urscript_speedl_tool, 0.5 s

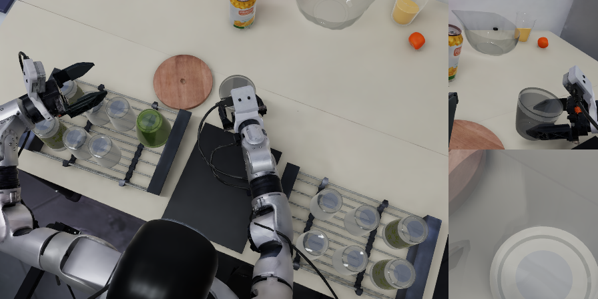R 29 979 425, -22 51 83, 97 0 26, 70. L -242 768 374, 89 -3 46, 43 -30 -85, 78. Camera 1020, 0 95 30, 100 0 0

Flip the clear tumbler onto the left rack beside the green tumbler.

speedl(in_tool([0.091, 0.002, -0.064, 0.16, 0.25, 0.19]), a=5) # right
rq_move(164) # right
speedl(in_tool([-0.025, 0.052, 0.064, -0.20, 0.09, -0.15]), a=5) # left
rq_move(14) # left
